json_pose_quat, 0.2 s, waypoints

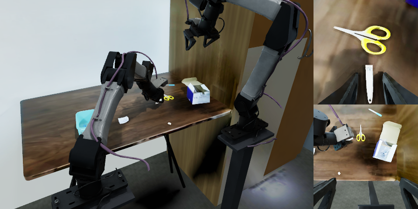R 276 -254 316, 46 -1 -89, 0 -100 1, 90. L 426 -157 16, 21 -61 -77, -95 -32 0, 35. Camera -462 357 549, 76 -43 -48, -49 -87 0
{"right": {"position": [0.276, -0.254, 0.316], "rotation": [0.006, 0.972, 0.001, 0.236], "gripper": 0.090}, "left": {"position": [0.426, -0.157, 0.016], "rotation": [0.199, 0.765, -0.546, 0.278], "gripper": 0.035}}

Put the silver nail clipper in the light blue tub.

{"left": {"position": [0.426, -0.151, 0.004], "rotation": [0.199, 0.768, -0.546, 0.270], "gripper": 0.028}}
